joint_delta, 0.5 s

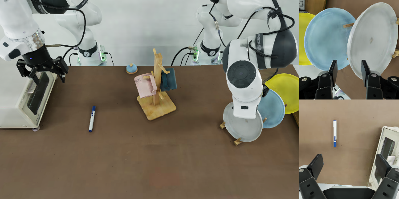R joints 5 -2 -3 -100 1 100 -2, 558 -374 315, 3 1 -100, 7 -100 -1, 88. L joints -14 29 -1 -74 27 78 -37, 605 386 220, -28 51 -81, 33 -74 -58, 42. Camera 1066 -35 892, -59 2 -81, 3 100 1

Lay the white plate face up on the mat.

L477568516588526446470499
